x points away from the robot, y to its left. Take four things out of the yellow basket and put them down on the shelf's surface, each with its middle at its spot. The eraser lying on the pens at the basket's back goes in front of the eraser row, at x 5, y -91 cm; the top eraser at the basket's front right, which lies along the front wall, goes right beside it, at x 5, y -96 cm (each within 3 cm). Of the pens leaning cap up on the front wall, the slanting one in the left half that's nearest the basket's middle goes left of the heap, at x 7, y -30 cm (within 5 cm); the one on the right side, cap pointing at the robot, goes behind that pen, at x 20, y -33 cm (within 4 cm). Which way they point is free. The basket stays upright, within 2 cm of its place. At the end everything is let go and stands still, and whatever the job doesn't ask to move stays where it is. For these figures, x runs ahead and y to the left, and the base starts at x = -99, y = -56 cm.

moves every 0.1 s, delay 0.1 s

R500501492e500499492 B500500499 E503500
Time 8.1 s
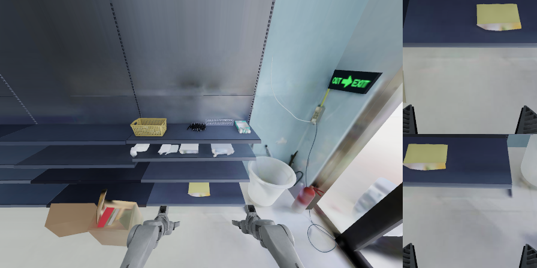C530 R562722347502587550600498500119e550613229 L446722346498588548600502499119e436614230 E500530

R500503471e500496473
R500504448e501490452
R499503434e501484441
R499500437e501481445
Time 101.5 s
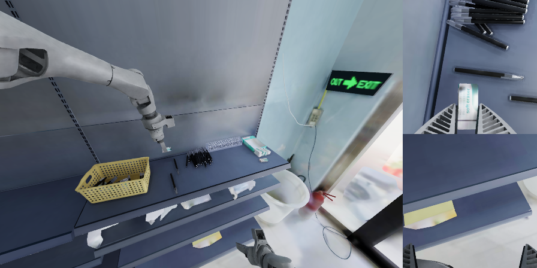C531 R565721317502587550600498499119e554606203 L454616396508596526545520413023e428490304 E500530

L601529514503499493500e548524524
L594528503502499493500e543524519
L582524495501499494500e536521513
L562519492500499495500e528517509
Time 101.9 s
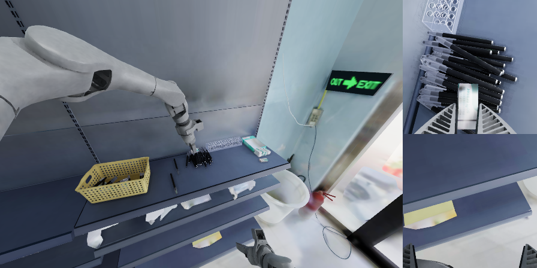C531 R565721317502587550600498499119e554606203 L494624401517593531550519415023e446498313 E500530

L537513494499499497500e517511505
L515505499e508506502
L503502501
hold
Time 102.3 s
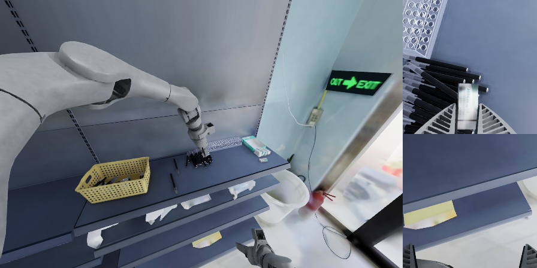C531 R565721317502587550600498499119e554606203 L507628399521593530551516415023e452502315 E500530

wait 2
B501497495
B503492491
B506488488
B508484485
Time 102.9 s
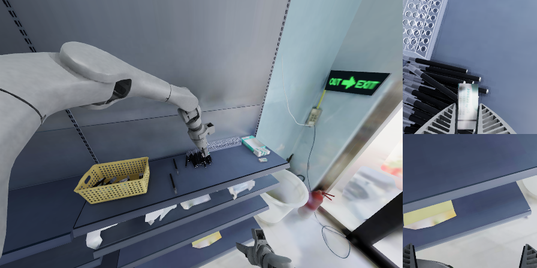C531 R566721317502587550600498499119e554606203 L508628399521593531551516415023e453502315 E500530

B509482484
B510481484
B511481484
B511481484
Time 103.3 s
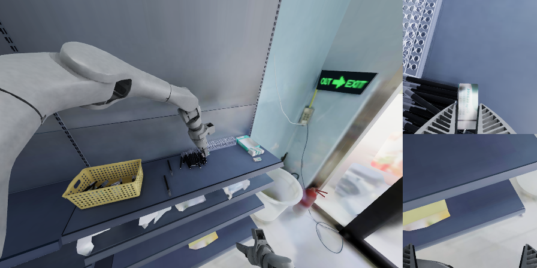C530 R565716318502587550600498499119e553601204 L508624400521593530551516415023e452497316 E500530

B512481484
B512481484
B512481484
B512481485
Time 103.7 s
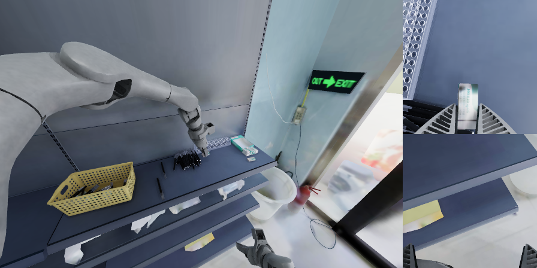C531 R560718312502587550600498498119e547602199 L503625395521593530550516415023e447498311 E500530

B511481485
B511481485
B511482484
B512482484
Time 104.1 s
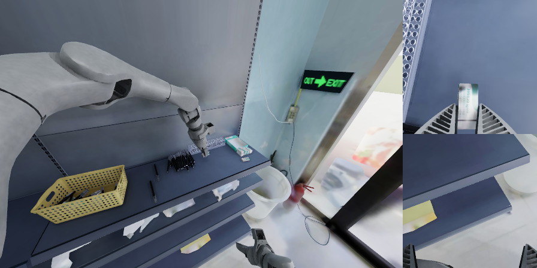C531 R568718319502587550600498500119e557602205 L509625400520593531552516416023e455499315 E500530

B512482484
B512481484
B512481484
B512481484
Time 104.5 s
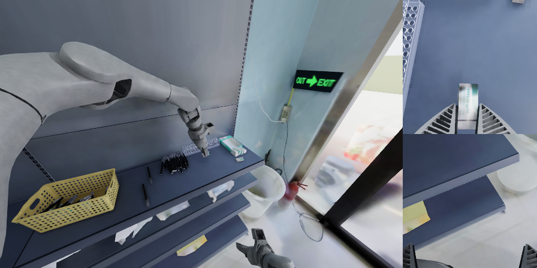C530 R566717319502587550600498500119e555601205 L508624401520593531551516416023e453498316 E500530

B511481484
B511481484
B511481484
B512481484
